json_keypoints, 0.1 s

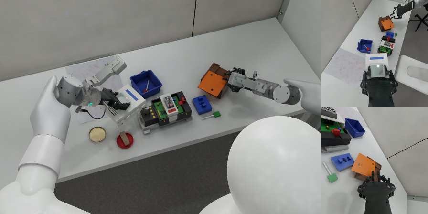R 602 -232 101, 79 43 -44, 61 -45 66, 12. L 559 191 186, 28 -58 -77, -90 -44 0, 52. Camera -76 235 1119, 51 -15 -84, -28 -96 0
{"right": {"points": [507.6, -282.9, 153.4, 592.4, -224.3, 90.0, 612.1, -238.8, 111.2]}, "left": {"points": [525.4, 260.5, 277.7, 526.6, 175.5, 185.7, 591.2, 207.0, 185.5]}}

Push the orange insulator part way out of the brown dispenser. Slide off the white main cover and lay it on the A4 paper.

{"right": {"points": [496.0, -284.9, 144.9, 582.4, -225.4, 84.4, 601.3, -238.8, 106.9]}, "left": {"points": [522.7, 284.1, 268.6, 545.9, 209.1, 176.4, 573.5, 224.4, 176.4]}}
